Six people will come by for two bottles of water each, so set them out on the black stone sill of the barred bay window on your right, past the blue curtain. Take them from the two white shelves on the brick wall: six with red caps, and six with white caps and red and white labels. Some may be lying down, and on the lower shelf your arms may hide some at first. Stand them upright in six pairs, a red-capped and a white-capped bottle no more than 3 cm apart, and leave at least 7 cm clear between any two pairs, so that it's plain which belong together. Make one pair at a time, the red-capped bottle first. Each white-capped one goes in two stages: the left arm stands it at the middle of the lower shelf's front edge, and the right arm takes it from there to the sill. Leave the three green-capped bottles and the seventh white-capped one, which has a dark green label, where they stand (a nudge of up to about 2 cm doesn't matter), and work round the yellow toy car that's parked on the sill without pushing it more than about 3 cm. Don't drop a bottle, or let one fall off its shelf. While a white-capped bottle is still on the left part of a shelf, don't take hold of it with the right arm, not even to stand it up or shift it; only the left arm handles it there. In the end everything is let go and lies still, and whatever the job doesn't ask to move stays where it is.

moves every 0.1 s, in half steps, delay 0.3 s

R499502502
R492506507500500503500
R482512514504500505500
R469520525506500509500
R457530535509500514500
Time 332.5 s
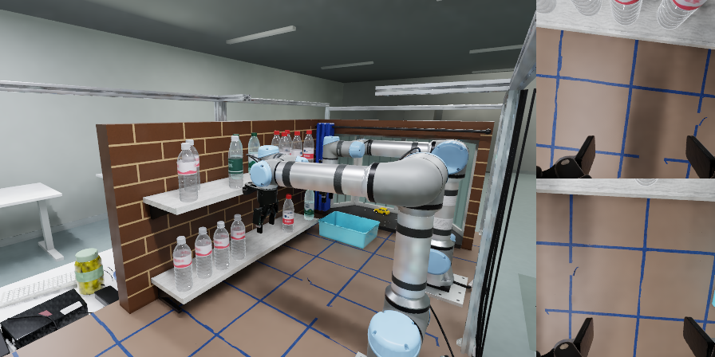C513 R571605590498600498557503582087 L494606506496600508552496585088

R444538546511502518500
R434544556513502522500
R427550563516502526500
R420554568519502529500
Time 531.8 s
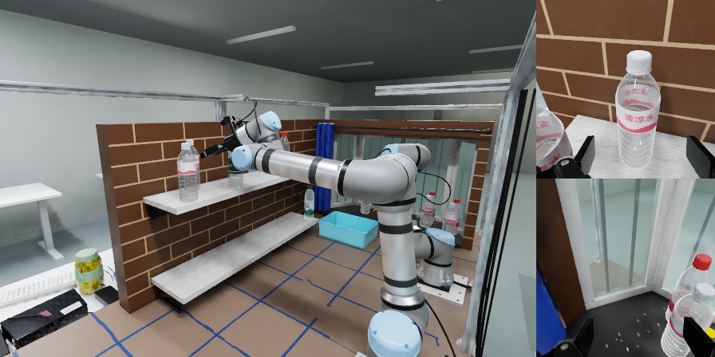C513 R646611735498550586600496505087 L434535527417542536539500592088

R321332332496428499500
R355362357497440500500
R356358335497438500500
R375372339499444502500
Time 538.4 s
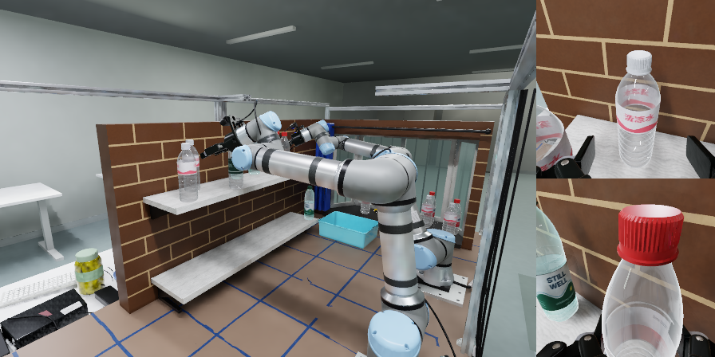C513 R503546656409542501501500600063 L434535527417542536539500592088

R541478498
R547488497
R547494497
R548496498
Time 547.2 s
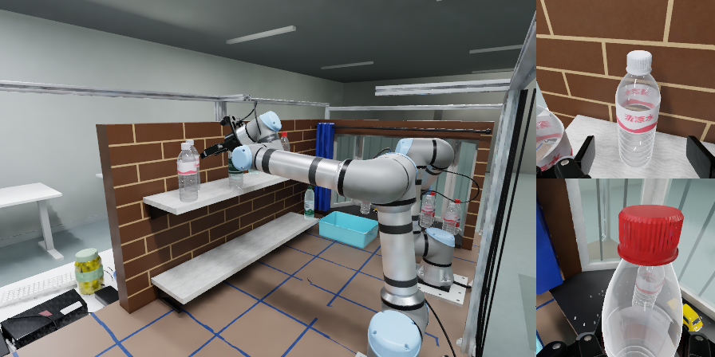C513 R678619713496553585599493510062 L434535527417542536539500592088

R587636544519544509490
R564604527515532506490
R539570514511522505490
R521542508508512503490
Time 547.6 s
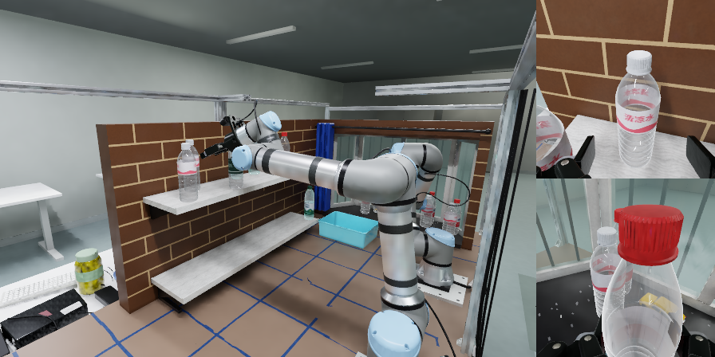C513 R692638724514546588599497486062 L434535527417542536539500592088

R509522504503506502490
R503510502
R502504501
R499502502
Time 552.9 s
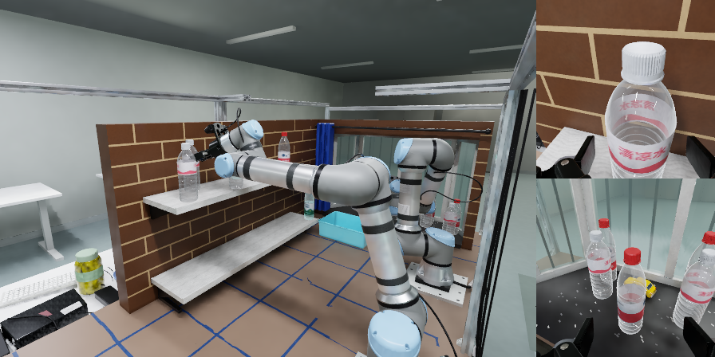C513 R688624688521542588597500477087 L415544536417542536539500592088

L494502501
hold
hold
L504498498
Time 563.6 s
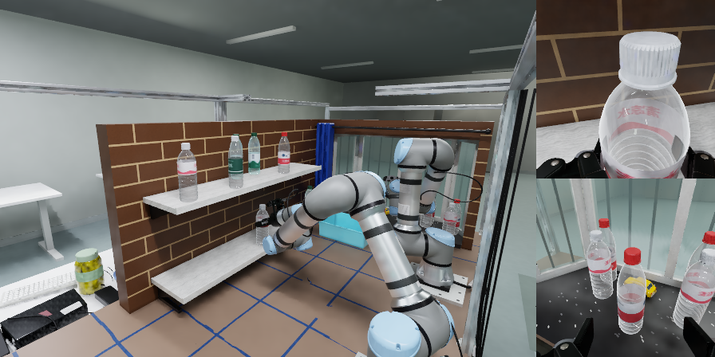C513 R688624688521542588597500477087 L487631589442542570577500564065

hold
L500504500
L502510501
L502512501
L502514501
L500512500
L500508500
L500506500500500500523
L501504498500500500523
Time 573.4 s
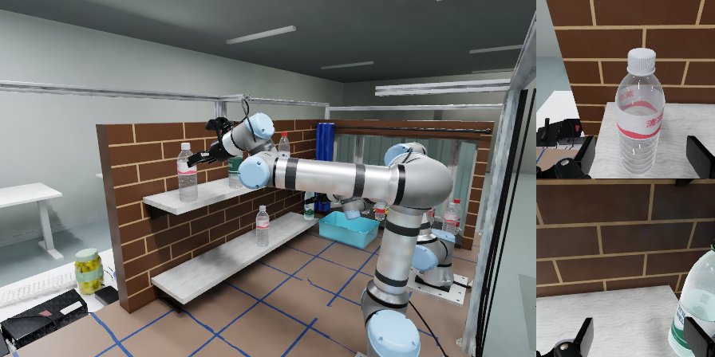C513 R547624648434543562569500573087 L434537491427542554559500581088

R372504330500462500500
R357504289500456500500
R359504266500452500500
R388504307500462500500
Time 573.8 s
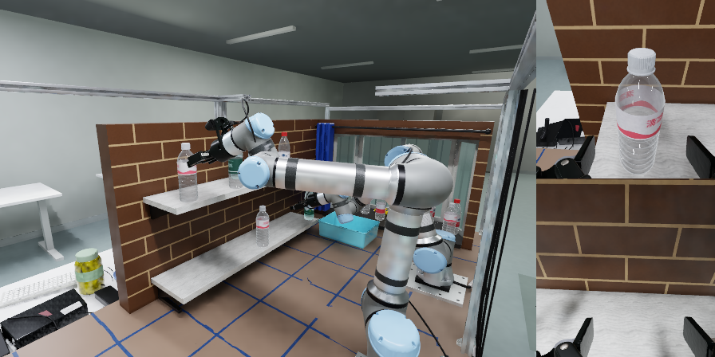C513 R527624625424542548553500585087 L434537491427542554559500581088

R396504303500462500500
R417504323500468500500
R433504354500474500500
R455504395500482500500
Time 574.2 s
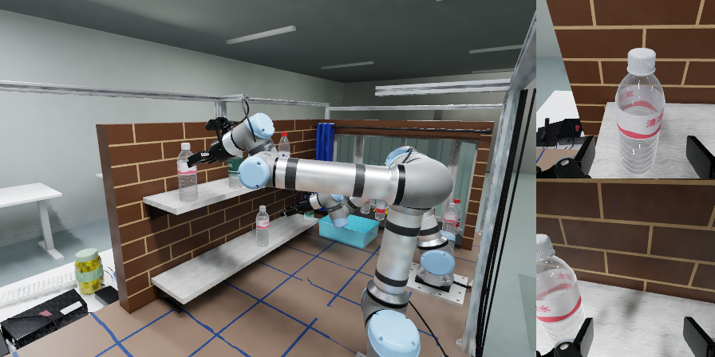C513 R511624600416542535538500593087 L434537491427542554559500581088

R473502436500488500500
R486502465500494500500
R493502482
R496502492
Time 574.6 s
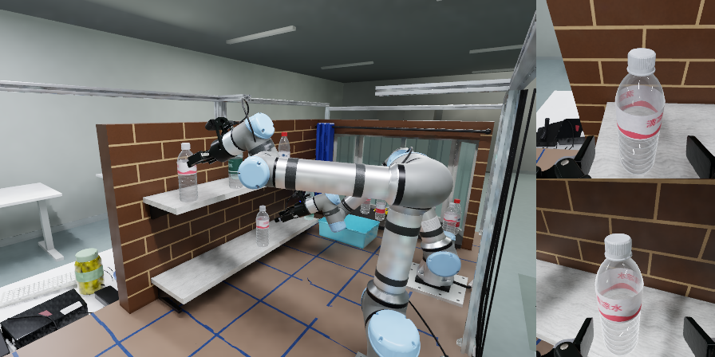C513 R504624584413542526529500596087 L434537491427542554559500581088

R498502496
hold
hold
hold
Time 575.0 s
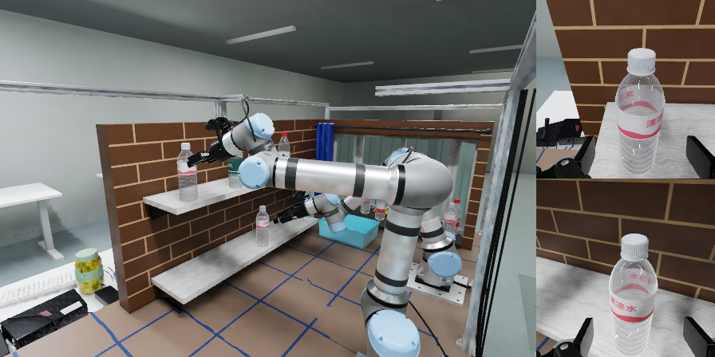C513 R503624582413542525527500596087 L434537491427542554559500581088

hold
R476510509
R423532523
R372556536
R362566536
R390554529
R428538517
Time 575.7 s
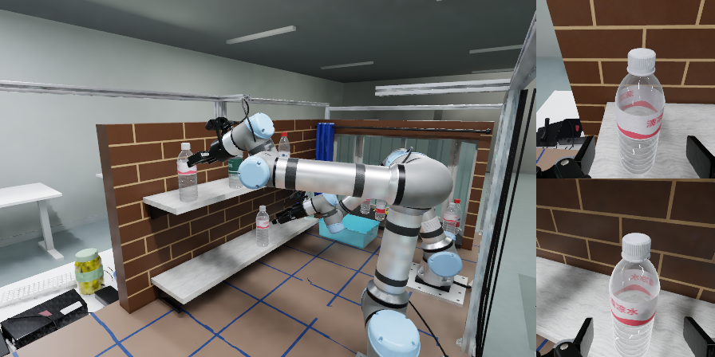C513 R498626583413542525527499596087 L434537491427542554559500581088

R461522509
R480510503
R490506503
R496502502
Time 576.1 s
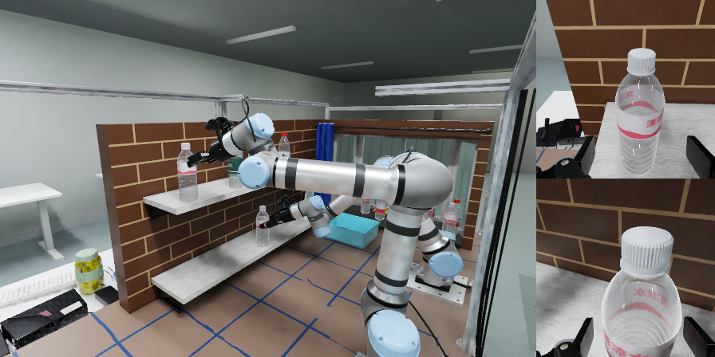C513 R485633587413542525527499596087 L434537491427542554559500581088

hold
hold
R503498500
R503498500
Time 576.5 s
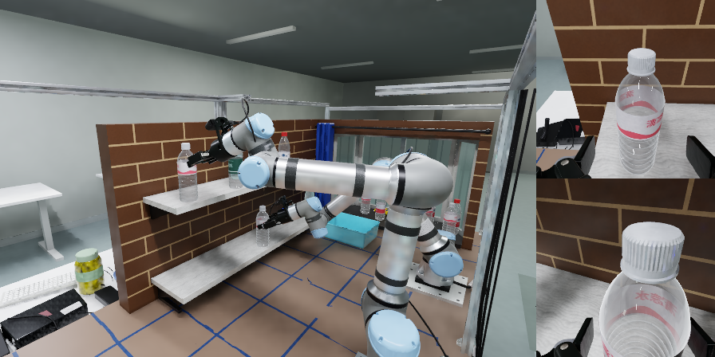C513 R484634587413542525527500596087 L434537491427542554559500581088

R503498500500500500460
R503498500500500500460
R503496500500500500460
hold
R500498500500500500460
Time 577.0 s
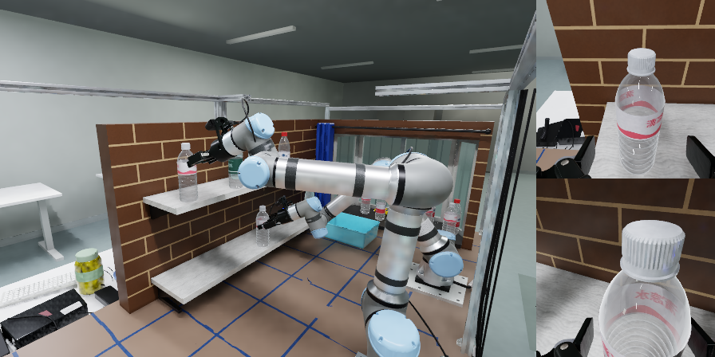C513 R484634587413542525527500596087 L434537491427542554559500581088

R500500500500500500460
R506482499500500500460
R510464497500500500460
R543442489
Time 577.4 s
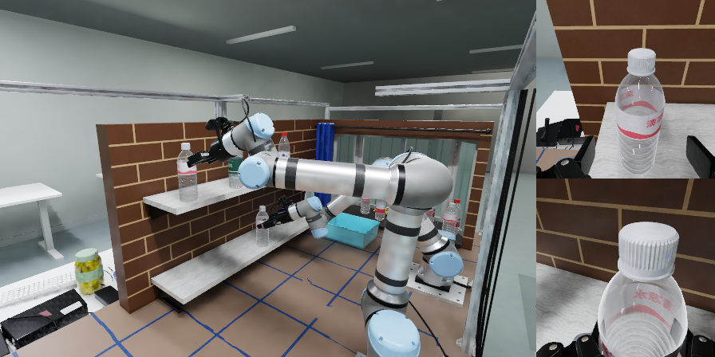C513 R484633587413542525527500596066 L434537491427542554559500581088

R574424480
R603416474
R622410468
R631408467
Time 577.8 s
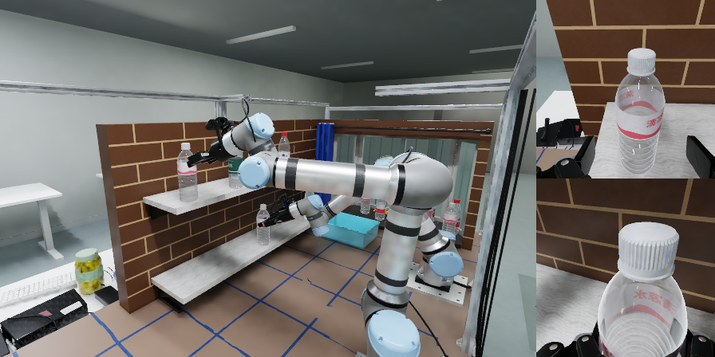C513 R487629586413543525527500596065 L434537491427542554559500581088

R635408465
R604430472
R571452480
R540474490
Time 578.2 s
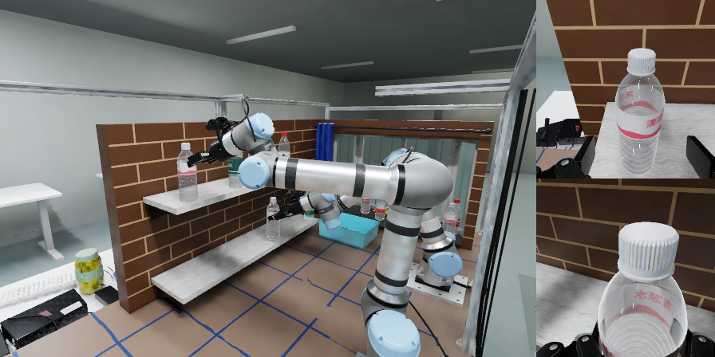C513 R502618582413543525527500596065 L434537491427542554559500581088

R519486494
R508492499
R503496500
hold
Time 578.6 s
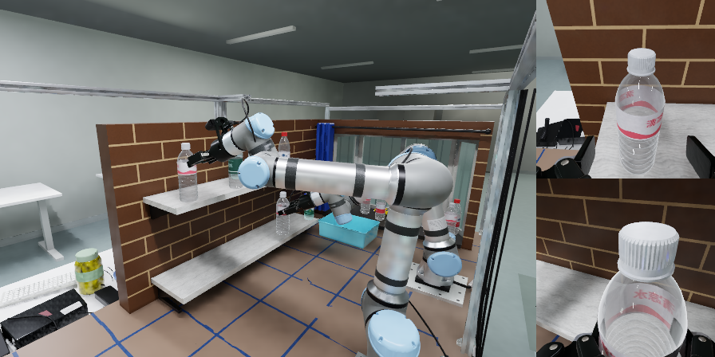C513 R510613580413543525527500596065 L434537491427542554559500581088

hold
R496502502
R496502502
R502500514
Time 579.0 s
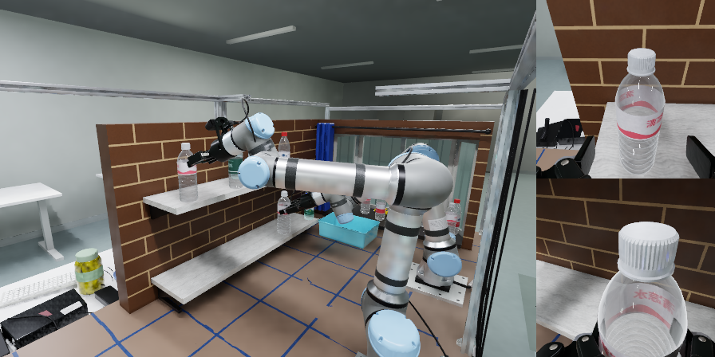C513 R511612579413542525527500596065 L434537491427542554559500581088

R523498549500508500490
R557492601500518500490
R602488659500530500490
R652482713500542500490
R632486678500536500490
R673484704500544500490
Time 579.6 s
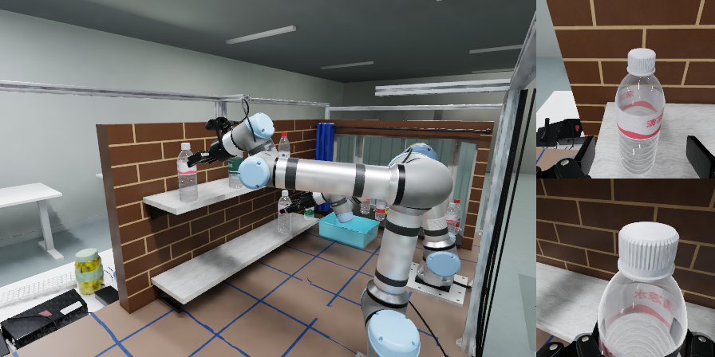C513 R515612587414542529531500595065 L434537491427542554559500581088

R716486720500552500490
R682488678500542500490
R729490692500552500490
R673494636500538500490
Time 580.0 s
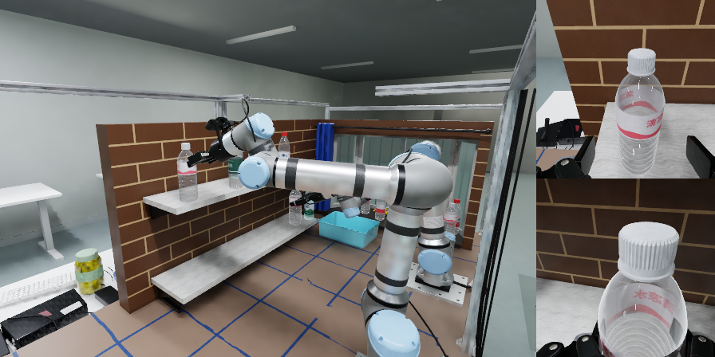C513 R533610612420542543548500588065 L434537491427542554559500581088

R722496650500548500490
R767500653500558500490
R723502621500548500490
R760506618500556500490
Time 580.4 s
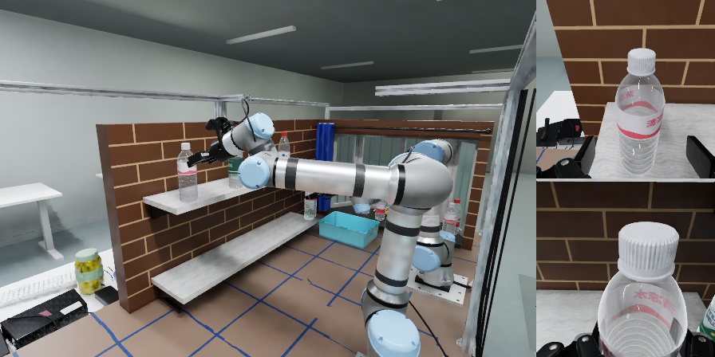C513 R555609632429542556562500578065 L434537491427542554559500581088

R693506579500540500490
R726510574500548500490
R749514563500552500490
R702512546500544500490
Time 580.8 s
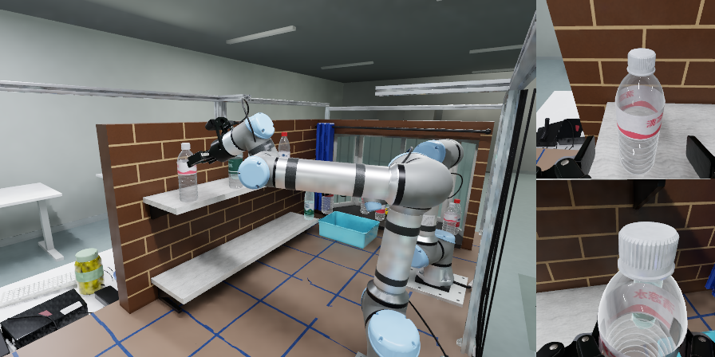C513 R584609648443542570577500563065 L434537491427542554559500581088

R714516535500548500490
R707520522500546500490
R702522512500546500490
R680522505500542500490
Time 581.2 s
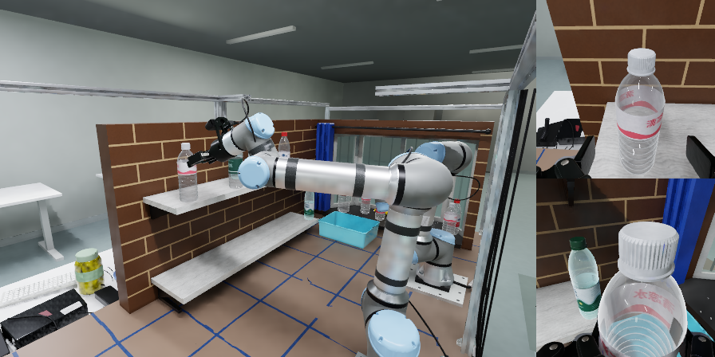C513 R613610657460542581589499545065 L434537491427542554559500581088

R637518499500532500490
R590512496500522500490
R552508496500512500490
R527504497500506500490
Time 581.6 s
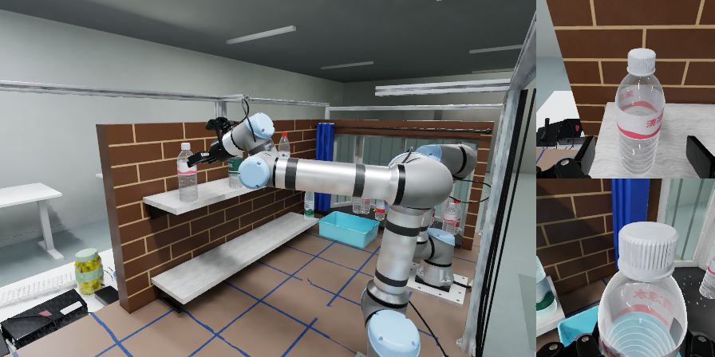C513 R637612659475542587596499527065 L434537491427542554559500581088

R512504497
R504502498
hold
hold
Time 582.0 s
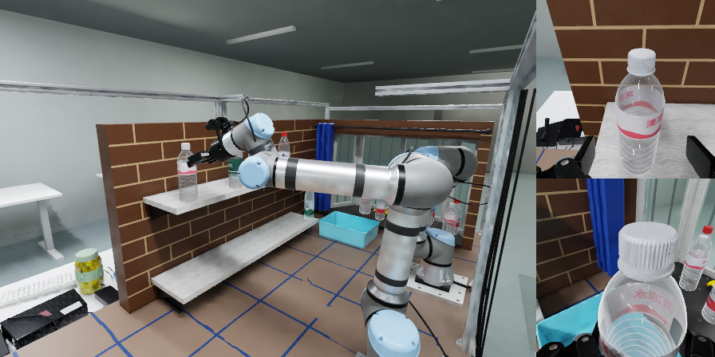C513 R643613659480542588597499523065 L434537491427542554559500581088

hold
R507502508500502500490
R524508535500508500490
R553520573500516500490
R590534618500526500490
R624556655500536500490
R658580680500544500490
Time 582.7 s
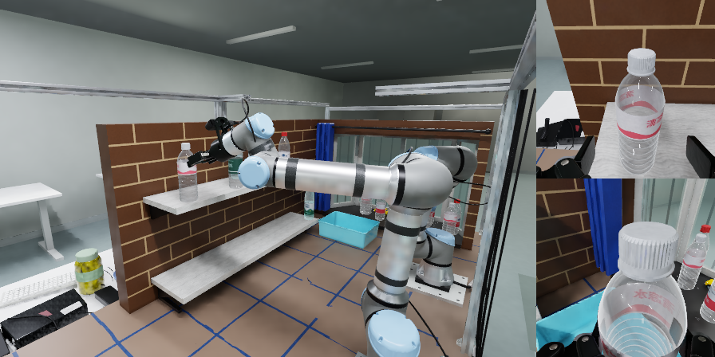C513 R645614661482542589598499521065 L434537491427542554559500581088

R631570646500536500490
R650590647500538500490
R662610641500540500490
R677628637500542500490
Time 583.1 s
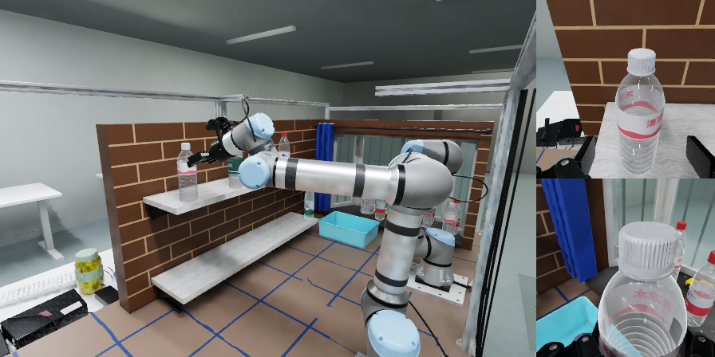C513 R657619677493542590600499508065 L434537491427542554559500581088

R642606604500534500490
R637610590500532500490
R620602570502528501490
R600586553502522501490
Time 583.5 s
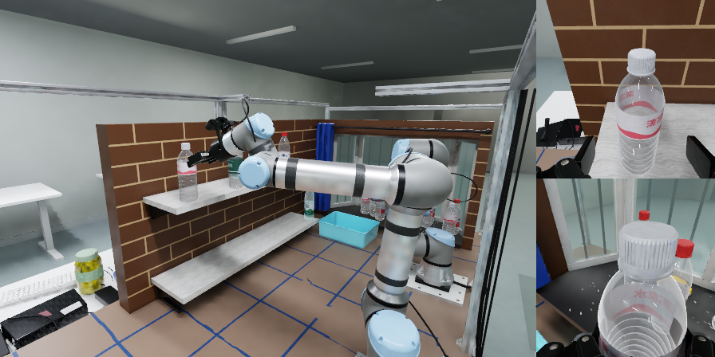C513 R678633696510543590599499490065 L434537491427542553559500581088

R570562536502516501490
R543540522500510500490
R523522512
R511510505
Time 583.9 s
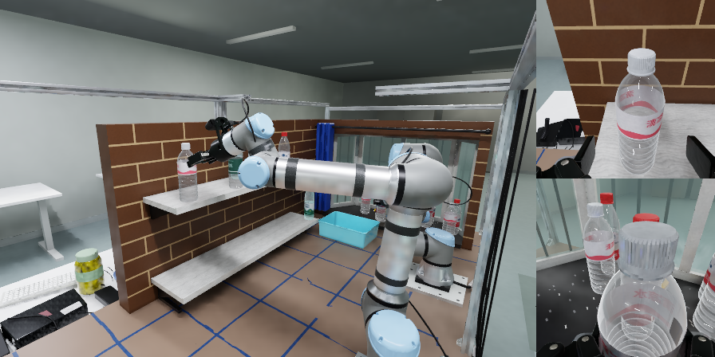C513 R692644704519542589598500479065 L434537491427542553559500581088

R505506504
R503502502
hold
hold
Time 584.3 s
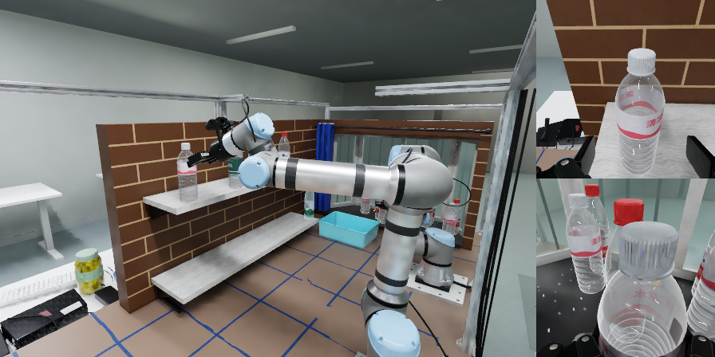C513 R694647705521542588597499477065 L434537491427542553559500581088

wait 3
R498506503
R498510506
R498514506
R499512509
R498510506
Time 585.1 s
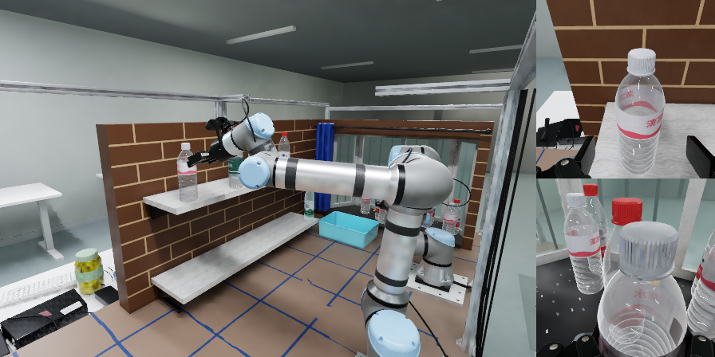C513 R695647705521542588597499477065 L434537491427542554559500581088

R498506503
R496504502500498500522
R497500500500498500522
R497500500500498500522
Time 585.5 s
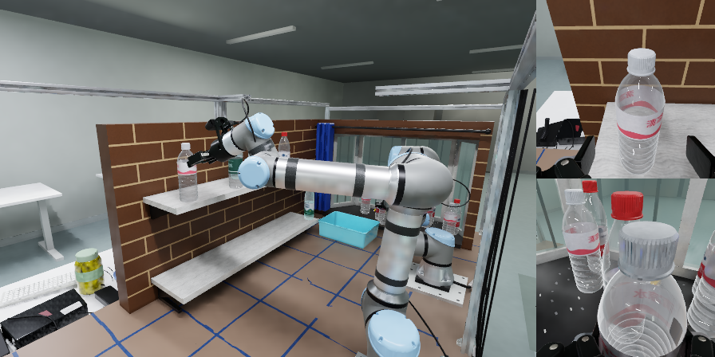C513 R695649706522542588597499476065 L434537491427542554559500581088

R497500500500500500522
R491474461500500500522
R482450423500500500509
R474426387
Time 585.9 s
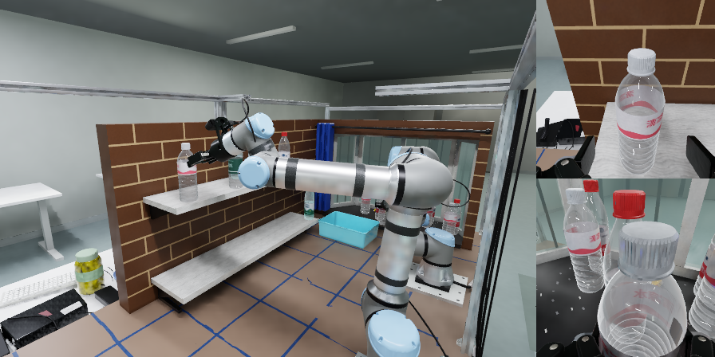C513 R694649706521542588597499477078 L434537491427542553559500581088

R469410363
R465402351
R475424382
R473424378
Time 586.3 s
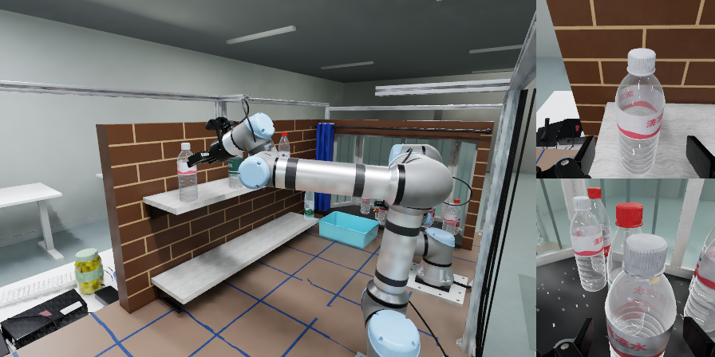C513 R692642697521542588597499477087 L434537491427542553559500581088

R472422376
R469414363
R467406352
R465402345
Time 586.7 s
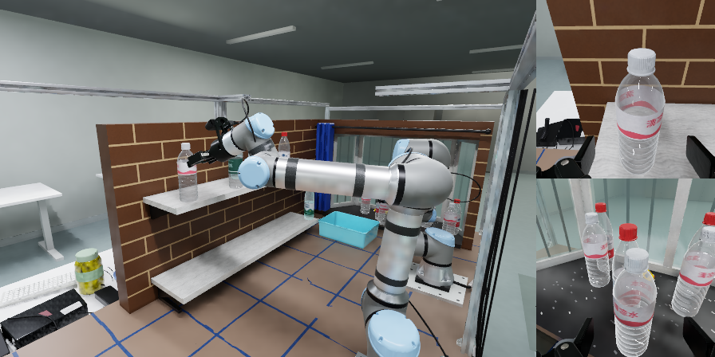C513 R689632682521542588597499477087 L434537491427542553559500581088

R474428380
R481452417
R491476451
R496490475
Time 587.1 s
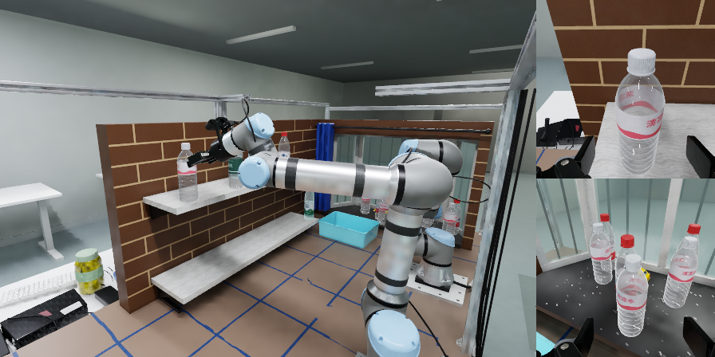C513 R685620665521542588597499477087 L434537491427542553559500581088

R499498487
R500500493
R500502497
hold
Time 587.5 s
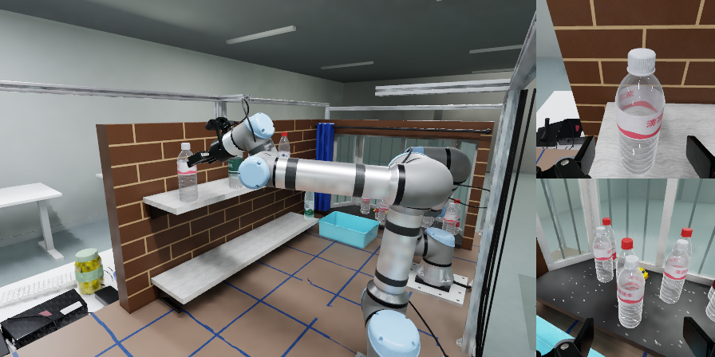C513 R683617659521542588597499477087 L434537491427542553559500581088

hold
hold
hold
hold
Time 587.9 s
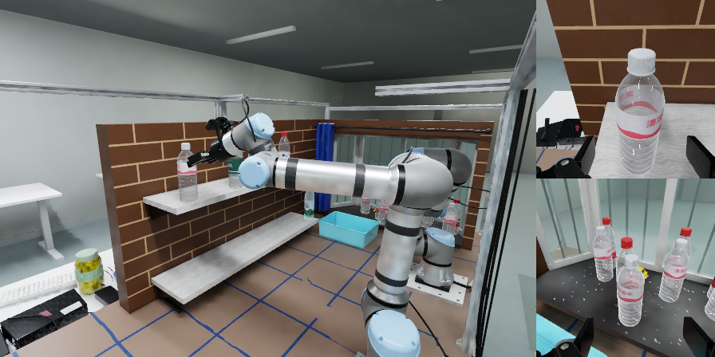C513 R683617658521542588597499477087 L434537491427542553559500581088

hold
hold
hold
hold
R492494507
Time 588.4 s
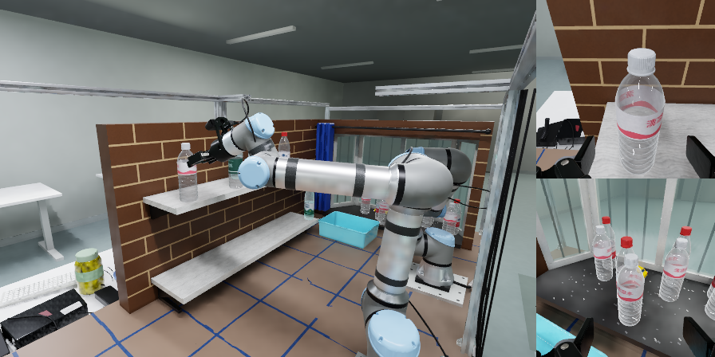C513 R683617659521542588597499477087 L434537491427542553559500581088

R467480521500492500500
R428458544500480500500
R376432568500466500500
R317402587500452500500
R254374593500438500500
R292396571500450500500
R244376558498442499500
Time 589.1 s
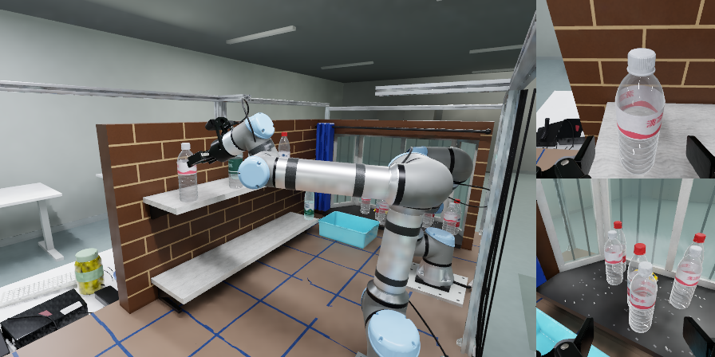C513 R673611665513542590599500486087 L434537491427542553559500581088

R306408534498456499500
R248382519498446499500
R304408508500458500500
R237378484500446500500
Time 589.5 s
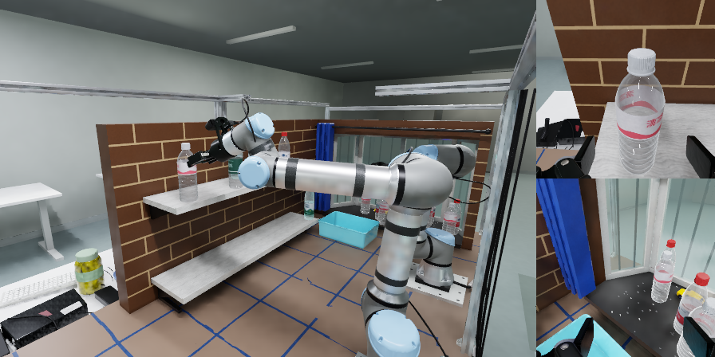C513 R646597674491542590600499510087 L434537491427542553559500581088

R294406481500458500500
R229376448500446500500
R289404453498458499500
R233374411498446499500
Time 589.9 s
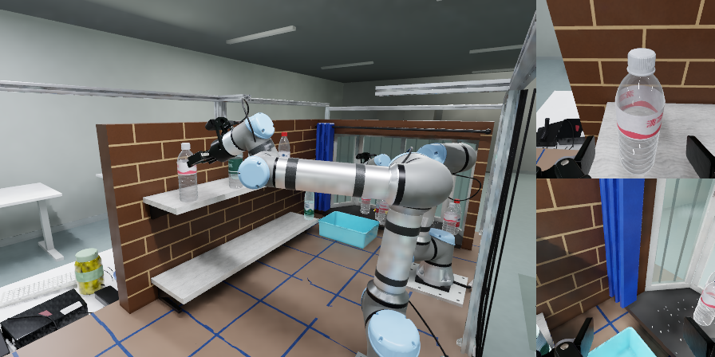C513 R618584675474542587596499529087 L434537491427542553559500581088

R295404424498458499500
R248376380500448500500
R307406401500460500500
R270384357499450502500
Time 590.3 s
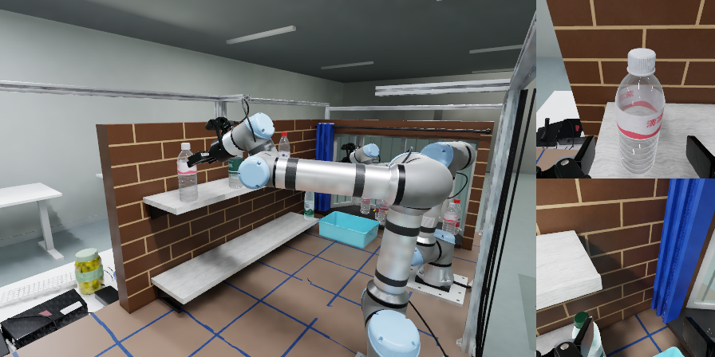C513 R593572669459542581589499545087 L434537491427542553559500581088

R329412385500462500500
R302394343500454500500
R355420377500466500500
R339408345500460500500
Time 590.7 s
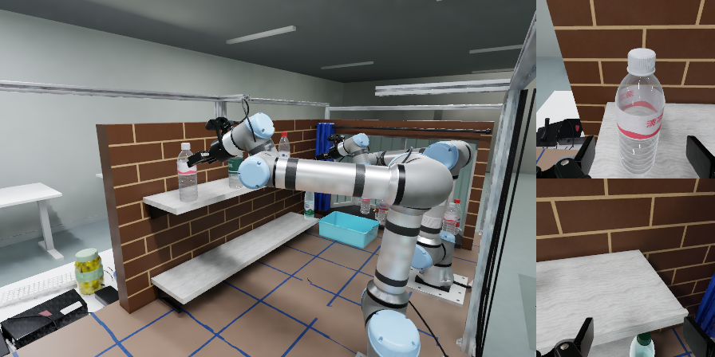C513 R563557654443542570577500563087 L434537491427542553559500581088

R342406330500460500500
R351408327500460500500
R381424354500468500500
R422448396498478499500
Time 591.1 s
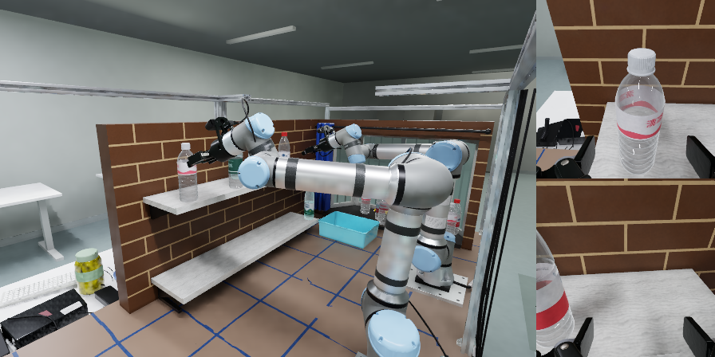C513 R543546637432542560566500575087 L434537491427542553559500581088

R454470437498486499500
R478486466498492499500
R489494485
R495498494
